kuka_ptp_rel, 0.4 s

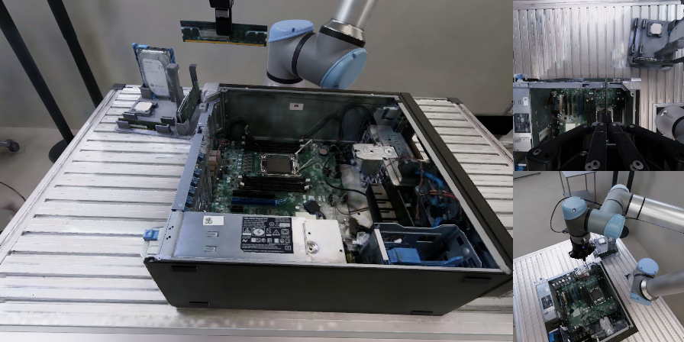R joints 44 -112 107 -85 -89 -134, 329 -148 329, -1 0 -100, -100 4 1, 3. Camera 767 -107 468, -69 3 -72, 0 100 4

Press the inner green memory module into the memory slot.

PTP_REL {A1 7.98, A2 7.57, A3 10.83, A4 -18.49, A5 0.05, A6 7.98}
GRIP(0.0)
